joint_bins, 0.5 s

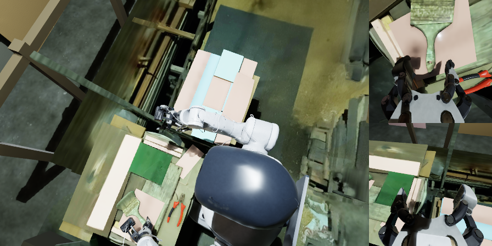R joints -89 -74 90 -127 -74 0 63, 458 -231 220, 81 15 -56, 19 -98 2, 120. L joints 98 -67 -99 -110 60 -24 -70, 345 329 61, 39 -18 -90, -40 -92 2, 79. Camera 214 18 1296, 9 -25 -96, -93 -36 0

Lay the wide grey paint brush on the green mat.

128 128 128 128 128 128 128 255 130 133 133 131 127 131 131 167
